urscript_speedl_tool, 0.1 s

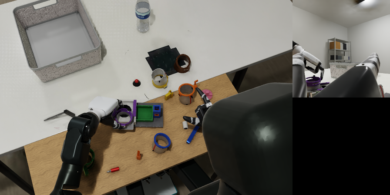R 151 951 503, -79 -48 37, 42 1 91, 103, tips -15 4 213, -8 124 209, -21 60 145, -42 70 137, -64 81 133. L -92 1034 482, 62 78 -1, 4 -2 100, 69, tips 21 69 187, 15 157 183, 26 99 132, 45 106 120, 66 117 112. Camera 1107, 0 88 48, 100 0 0

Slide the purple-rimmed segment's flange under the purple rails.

speedl(in_tool([0.000, 0.000, 0.000, 0.00, 0.00, 0.00]), a=5) # right
rq_move(0) # right
set_thumb([0.000, 0.000, 0.000]) # right
set_index([0.000, 0.000, 0.000]) # right
set_middle([0.000, 0.000, 0.000]) # right
set_ring([0.000, 0.000, 0.000]) # right
set_little([0.000, 0.000, 0.000]) # right
speedl(in_tool([-0.001, 0.030, -0.001, 0.00, 0.00, 0.00]), a=5) # left
rq_move(196) # left
set_thumb([0.000, 0.000, 0.000]) # left
set_index([0.000, 0.000, 0.000]) # left
set_middle([0.000, 0.000, 0.000]) # left
set_ring([0.000, 0.000, 0.000]) # left
set_little([0.000, 0.000, 0.000]) # left
